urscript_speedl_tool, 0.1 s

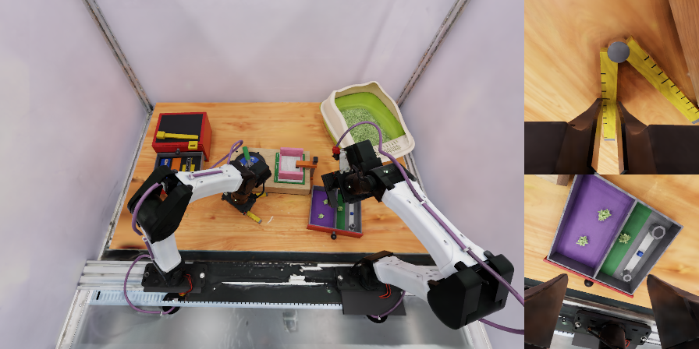R 244 717 331, -11 92 39, 96 0 29, 86. L -76 837 339, -19 97 12, 58 1 81, 14. Camera 854, -1 86 50, 100 2 0

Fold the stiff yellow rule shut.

speedl(in_tool([0.000, 0.000, 0.000, 0.00, 0.00, 0.00]), a=5) # right
rq_move(1) # right
speedl(in_tool([-0.003, 0.024, -0.003, 0.09, 0.00, -0.40]), a=5) # left
rq_move(255) # left
